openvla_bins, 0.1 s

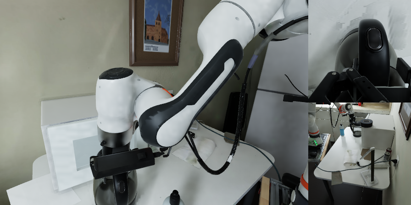R -122 237 475, -13 88 45, -93 6 -38, 64. Camera 551, 4 -95 -30

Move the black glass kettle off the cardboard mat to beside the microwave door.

128 128 128 128 128 128 185
